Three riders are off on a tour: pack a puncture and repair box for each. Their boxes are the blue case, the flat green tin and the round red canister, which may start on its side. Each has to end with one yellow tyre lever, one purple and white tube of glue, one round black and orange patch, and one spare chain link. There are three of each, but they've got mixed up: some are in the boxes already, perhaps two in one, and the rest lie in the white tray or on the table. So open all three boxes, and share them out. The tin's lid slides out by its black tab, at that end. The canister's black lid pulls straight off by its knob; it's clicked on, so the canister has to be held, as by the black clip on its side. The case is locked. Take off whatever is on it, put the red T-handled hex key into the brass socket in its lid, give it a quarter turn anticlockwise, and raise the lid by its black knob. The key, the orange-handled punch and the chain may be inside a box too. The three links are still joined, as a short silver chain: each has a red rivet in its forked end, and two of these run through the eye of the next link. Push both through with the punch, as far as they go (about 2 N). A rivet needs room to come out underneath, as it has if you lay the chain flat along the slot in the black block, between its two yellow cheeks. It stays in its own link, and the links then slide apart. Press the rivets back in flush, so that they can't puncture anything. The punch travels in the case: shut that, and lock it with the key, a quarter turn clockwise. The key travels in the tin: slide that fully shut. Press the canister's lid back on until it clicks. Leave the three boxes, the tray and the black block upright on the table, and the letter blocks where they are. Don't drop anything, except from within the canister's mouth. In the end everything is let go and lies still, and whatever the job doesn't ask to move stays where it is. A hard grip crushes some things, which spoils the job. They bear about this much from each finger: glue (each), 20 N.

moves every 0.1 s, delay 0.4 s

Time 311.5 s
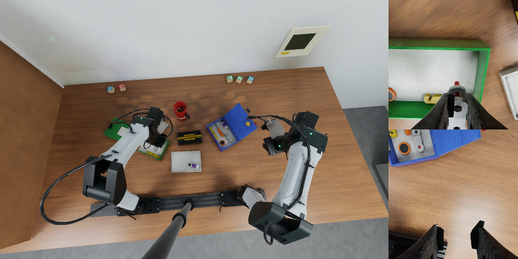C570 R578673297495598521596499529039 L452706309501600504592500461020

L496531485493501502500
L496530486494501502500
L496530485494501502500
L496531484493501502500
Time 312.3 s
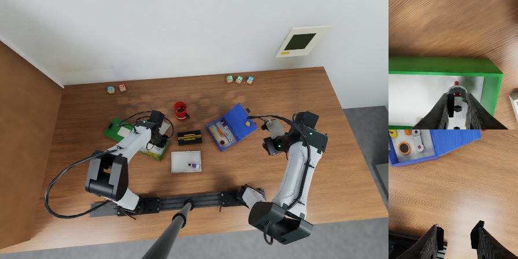C570 R578673297495598521596499529039 L452716310502600506592500461020

L495521482487501505500
L496520484486501505500
L497516489487501506500
L497515491490501505500
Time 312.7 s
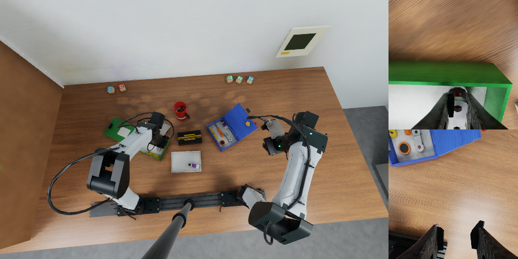C570 R578673297495598521596499529039 L452718310502600506592500461020

L497515491493501504500
L498511493497501501500
L498508494500501500500
L499505494502501499500
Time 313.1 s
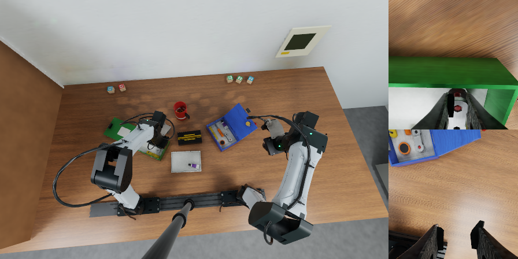C570 R578673297495598521596499529039 L452719308500600496592499461020

L499502495504501498500
L498502492
L498503491
L498506490498501501514
L497507490498501501510
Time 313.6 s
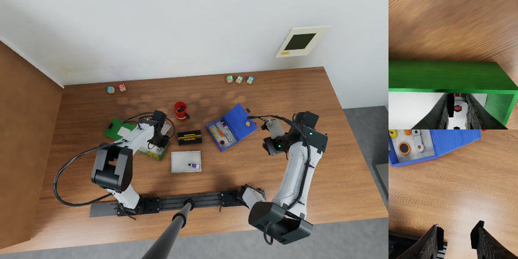C570 R578673297495598521596499529039 L452719309501600500592499461020

L498505492
L499503496
hold
hold
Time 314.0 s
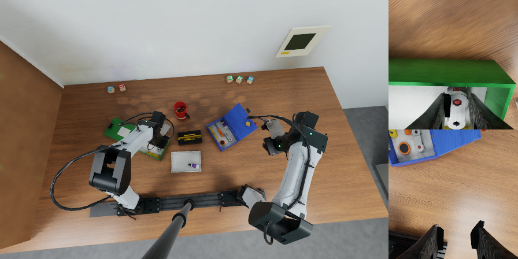C570 R578673297495598521596499529039 L452719308501600501592499461031

hold
hold
hold
hold
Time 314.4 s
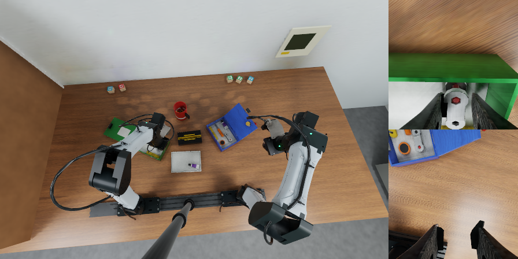C570 R578673297495598521596499529039 L452720307501600500592499460031

L500496502
L501493504
L501480505
L502467507500500500500
L505447513503501499500
L507435515505501498500
L515447509505508498500
L522465502505516498500
L528485492503522499500
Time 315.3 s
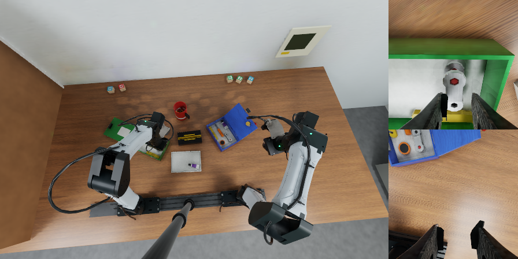C570 R578673297495598521596499529039 L451712305500600495592498460031

L529494489502524499500
L528497487502525499500
L527501483501525500500
L526504481500526501500
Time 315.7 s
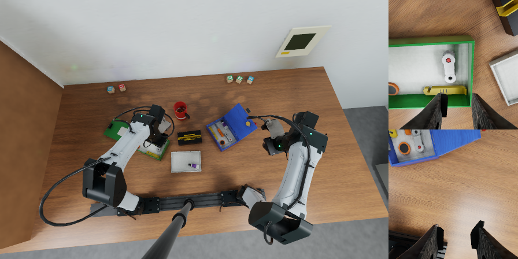C570 R578673297495598521596499529039 L456700305501600499586499449031

L526504481500526501500
L526504481500525501500
L525504482500525500500
L525504482500525500500
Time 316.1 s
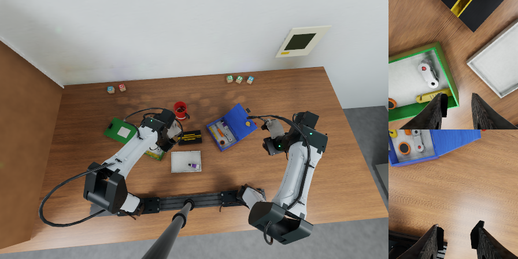C570 R578673297495598521596499529039 L465699300502600500570499428031

L525504481500525500500
L526504481500526501500
L525504481500526501500
L525505481500526501500
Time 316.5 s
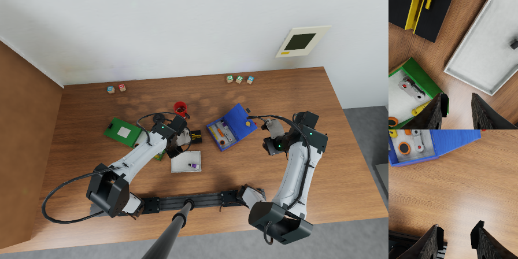C570 R578673297495598521596499529039 L474700295502600500548499412031

L526506482500525501500
L526507482500525502500
L526509482500525502500
L524515486500523502500
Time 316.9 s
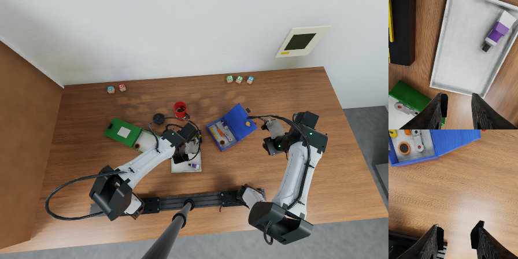C570 R578673297495598521596499529039 L482700289503600500523500403031

L521518490500519502500
L515520493499515503500
L509517494499511504500
L505518497499506504500
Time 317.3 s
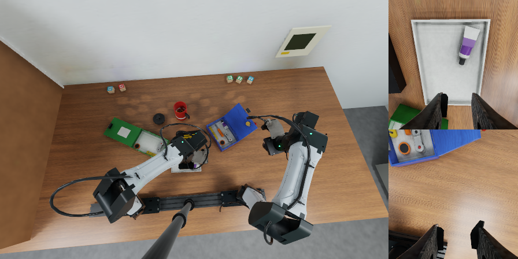C570 R578673297495598521596499529039 L491701283504600501497501400031

L502518498499504503500
L499520498499502504500
L497521497498501505500
L497520497498501504500
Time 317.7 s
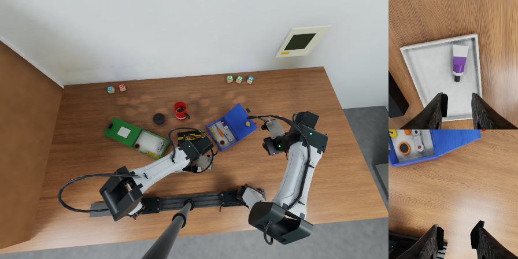C570 R578673297495598521596499529039 L495705281505600501484502401031

L498520497498501504500
L497519497498501504500
L497517497498501504500
L497514496498501504500
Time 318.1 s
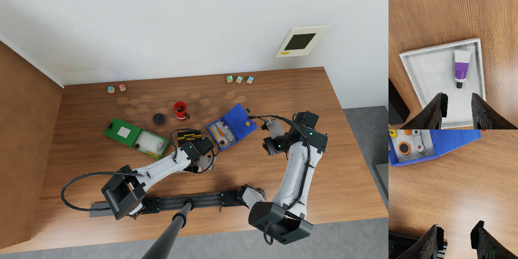C570 R578673297495598521596499529039 L495708282505600501484502401031

L497512497498501504500
L497511497498501504500
L498511497498501504500
L498511497498500504500
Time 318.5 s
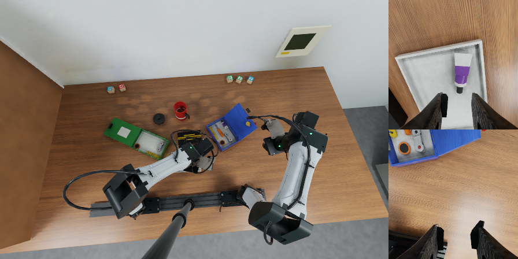C570 R578673297495598521596499529039 L495710282505600501483502401031

L498509498499500503500
L499504499
hold
hold
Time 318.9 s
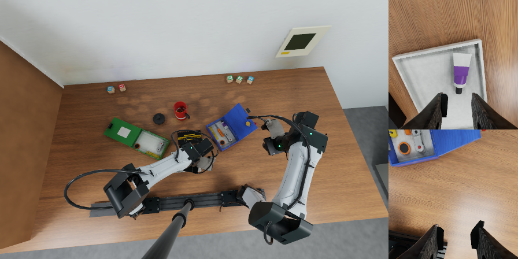C570 R578673297495598521596499529039 L495711281503600500483501402031

hold
hold
hold
hold
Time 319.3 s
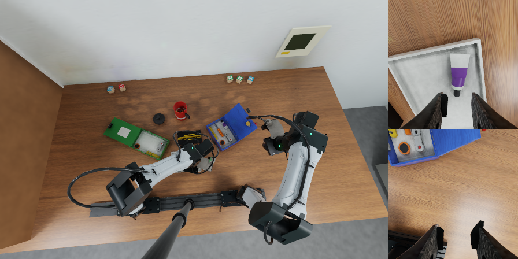C570 R578673297495598521596499529039 L495712281502600500482500402031

L498506499500502501500
L497511498500505501500
L496515498499505501500
L497514498499504501500
L498512499
L498510499
L499507499
L500507500
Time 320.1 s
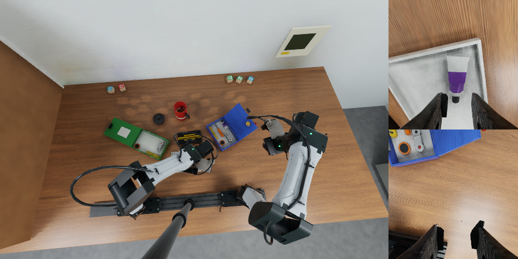C570 R578673297495598521596499529039 L494717281501600500480500402031

L501507502
L502507502
L500504501
hold
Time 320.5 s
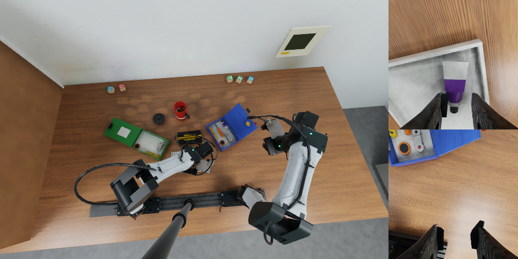C570 R578673297495598521596499529039 L494719281501600500479500402031

hold
hold
L500500501500501499495
L500500501500501499495
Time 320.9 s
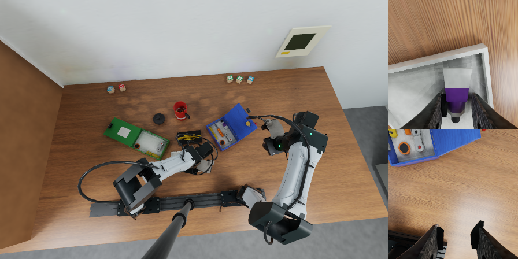C570 R578673297495598521596499529039 L494721281501600499479499402031

L500499500500500500495
L500499501500500500495
L500499501500500500495
hold
hold
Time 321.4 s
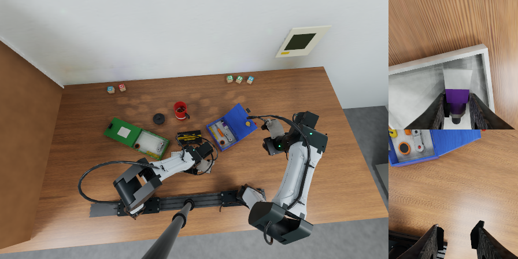C570 R578673297495598521596499529039 L494722281501600500478500402026

hold
hold
L500499501500500500495
L501499501500500500495
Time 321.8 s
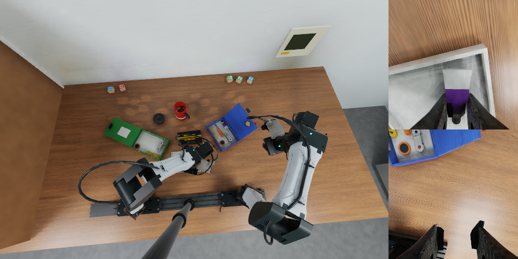C570 R578673297495598521596499529039 L494722281501600500478500403021

hold
L501499501
L502499501
L502499501
L502499501
L501499501
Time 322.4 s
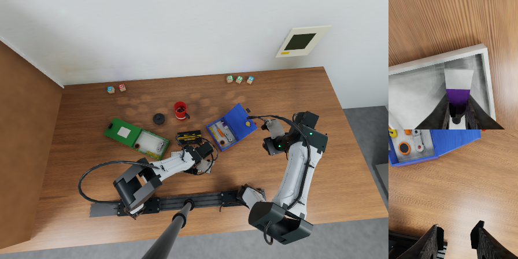C570 R578673297495598521596499529039 L494722281501600500478500403017

hold
L501499501
hold
L501499501501500499495
L501499501501500499495
L500499500500500500495
L500499500500500500508
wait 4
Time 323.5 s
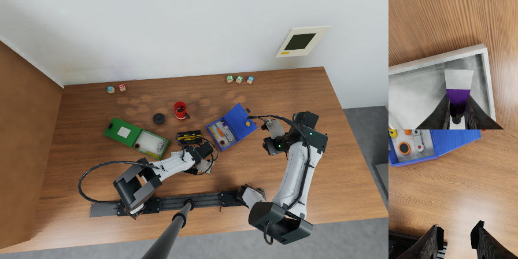C570 R578673297495598521596499529039 L494722281501600500478500403016

hold
L502495502
L504491503
L504481505500499500500
L503473506
L492475511501490499500
L482479518502482497500
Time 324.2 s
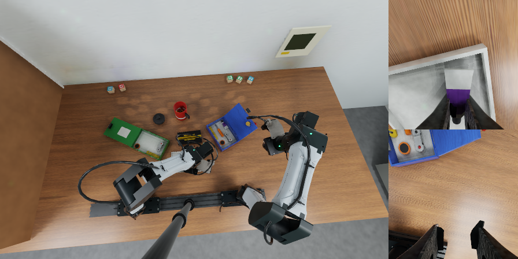C570 R578673297495598521596499529039 L495720281501600499478500403016

L472483521502476497500
L467486519501473498500
L463490514500473500500
L461492511499472501500
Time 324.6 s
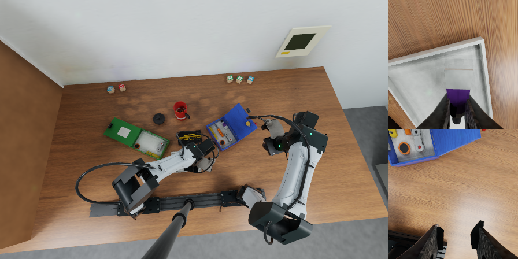C570 R578673297495598521596499529039 L493715283499600498481498402016

L461493511499472501500
L461492511499472501500
L461493511499472500500
L462493511499473500500
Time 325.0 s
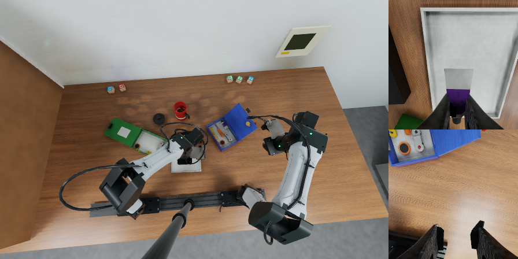C570 R578673297495598521596499529039 L483709291502600501511501401016

L462493510498473500500
L463492510498473500500
L465490513500472500500
L468488516501472499500
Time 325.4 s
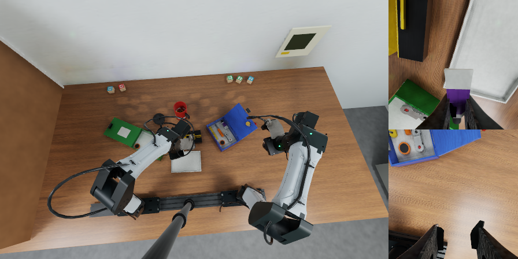C570 R578673297495598521596499529039 L471706297502600502538501408016

L469485519502472498500
L469484521503472498500
L469484520503473499500
L470485519502473499500
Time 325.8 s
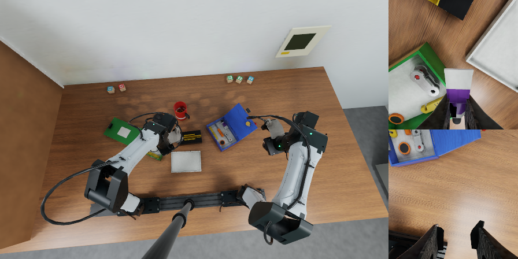C570 R578673297495598521596499529039 L459705300499600498563499422016

L475498517502477499500
L481511514502481499500
L487520508500485499500
L491521502498489499500
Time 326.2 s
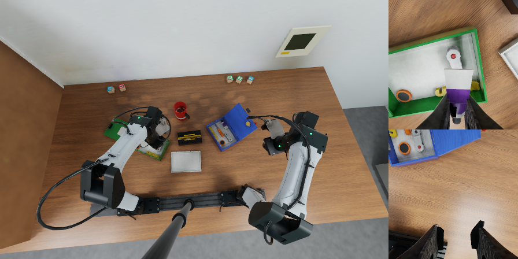C570 R578673297495598521596499529039 L448700307500600500582500442016

L494522495496493500500
L497523492495495500500
L498523491495497500500
L498522490495497500500
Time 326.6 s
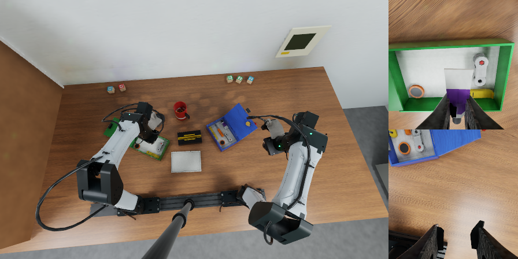C570 R578673297495598521596499529039 L442701312500600506590502456016

L498521490496497500500
L498521490496497500500
L498521490495498500500
L498519489495498500500
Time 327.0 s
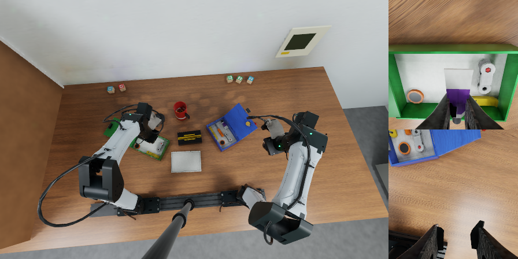C570 R578673297495598521596499529039 L442704313500600505591502458016

L498516490495498500500
L498513490496498500500
L498512491496498500500
L498512490496498500500
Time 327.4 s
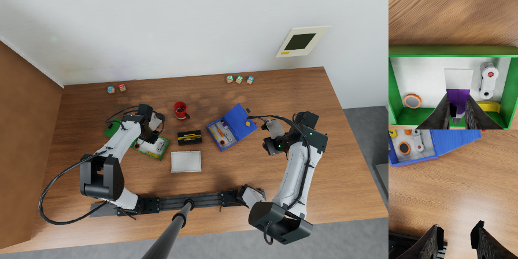C570 R578673297495598521596499529039 L442708313500600505591502458016

L498512490496498500500
L498509492497498500500
L499505496
L500502498
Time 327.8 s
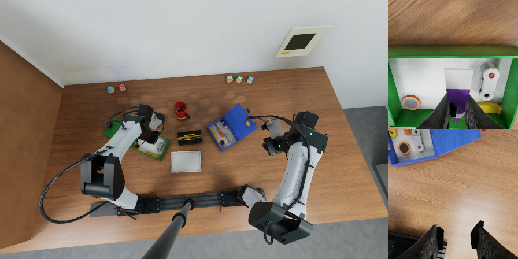C570 R578673297495598521596499529039 L442708312500600504591502458016

hold
hold
hold
hold
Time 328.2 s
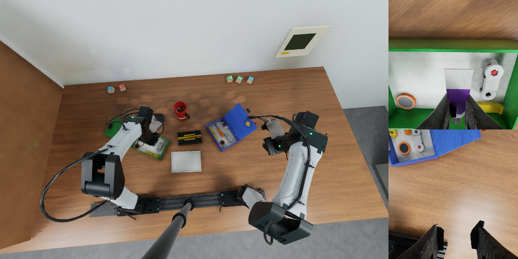C570 R578673297495598521596499529039 L441711310500600502591501460016

L500506499
L500513499501500498500
L500516498
L501516497
L502510498
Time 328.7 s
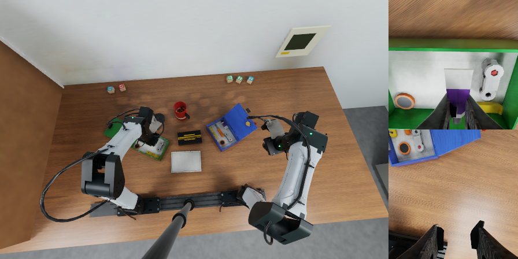C570 R578673297495598521596499529039 L442711310500600502592501460016

L502509499
L503508500
L503509499
L503507499
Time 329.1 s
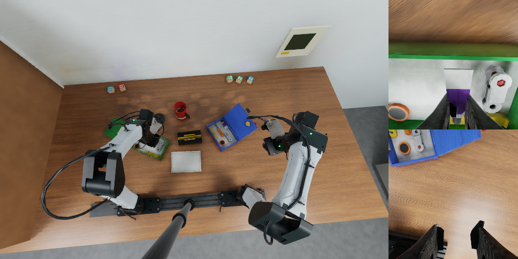C570 R578673297495598521596499529039 L442716310501600503592500461016

L503507500
L502507501
L502507501
L502504500
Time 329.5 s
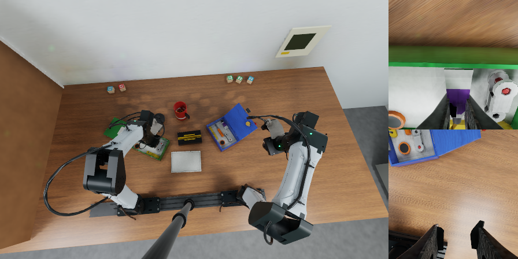C570 R578673297495598521596499529039 L442719310501600503592500461016

L502502500
L502500500
L502500500
L502500500500501500514
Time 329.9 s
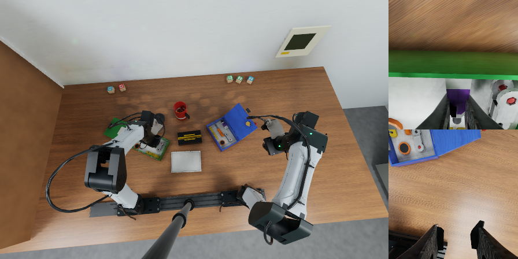C570 R578673297495598521596499529039 L442721311501600503592500461016

L502500500500501500510
hold
hold
hold
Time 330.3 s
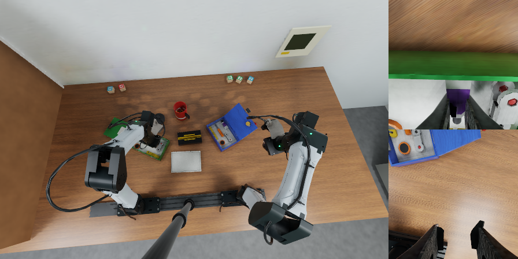C570 R578673297495598521596499529039 L442721311501600503592500461022

hold
hold
hold
hold
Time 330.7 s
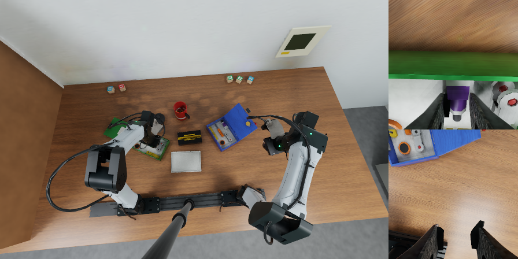C570 R578673297495598521596499529039 L442721311501600502592500461027

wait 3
R499500507499504501500 L501497502
R498499513499509501500 L501493504
R497498523499516502500 L501479505
R496495530499521502500 L501465508500500500500
R498495531500523502500 L494456508504499499500
R499496528500523502500 L487452506508497499500
R500496525500522501500 L481450501509496499500
R499495526500521501500 L474453498510495499500
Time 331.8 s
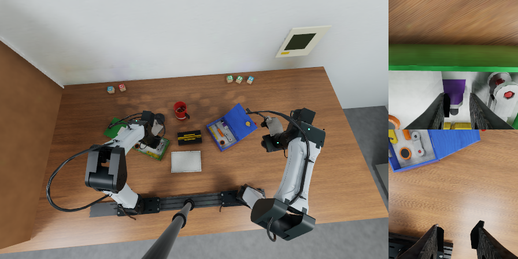C570 R576673301493598518598503519039 L442718308501600497592498460027

R499495526500520500500 L471457493510495499500
R499495526501520500500 L470460488509495499500
R500496519501515500500 L479473488506498499500
R500496520501515500500 L479477485504498499500
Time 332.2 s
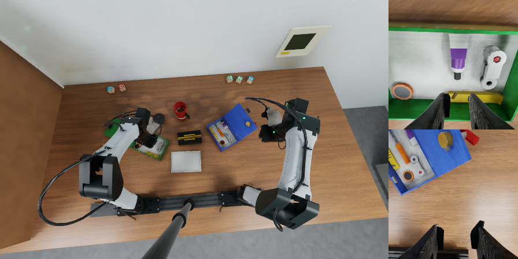C570 R575673309494598517600507498039 L438707307501600500593499464027

R500496522501515500500 L476476481504497499500
R498496525501517500500 L471470477505496499500
R499497519501513500500 L479475485506498500500
R499496519501514500500 L480476485505498500500
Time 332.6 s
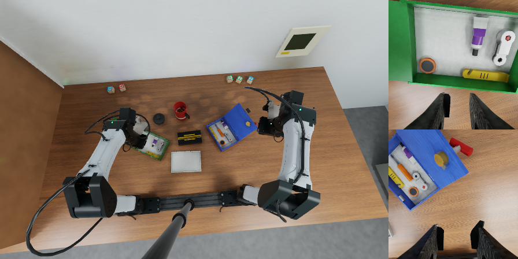C570 R575672314495598517598508482039 L430698304502600507595500469027

R499496522501515500500 L478476481504497499500
R498496525500516500500 L472470478505496499500
R498498518500513500500 L480474486506498500500
R498498517500514500500 L480472489507499500500
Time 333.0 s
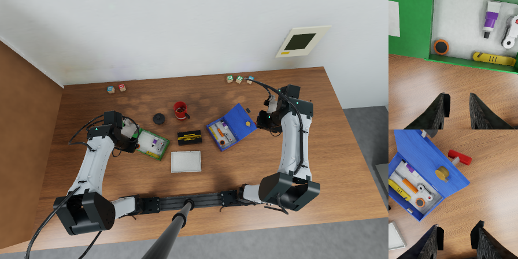C570 R574672319496598517594509469039 L423691298502599510596500473027

R498496519500515500500 L476468489508498500500
R498496523500516500500 L470461487510497501500
R498498517500513499500 L479467494510499502500
R498499517500513499500 L480468492509500501500
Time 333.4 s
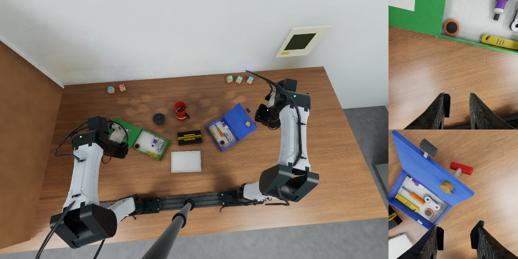C570 R574672325497598517589511456039 L416686290504599509598498479027

R498497520500515500500 L478467487508499500500
R498497524500517500500 L471462484509497501500
R498499517500513500500 L480469491509500502500
R497499520500516500505 L487485496508502503500
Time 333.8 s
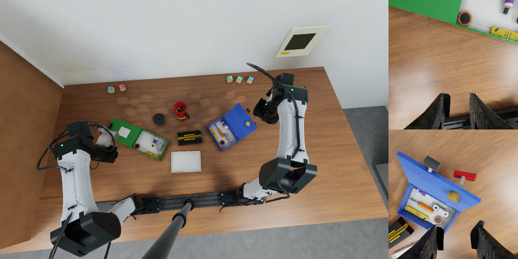C570 R573671330498599517582511445039 L409679285504599513599498484027

R496497526500520500505 L492499496507502502500
R496499534499524500500 L494500496505501502500
R495502534498526501500 L499500494503501500500
R497515526496521500500 L500497497
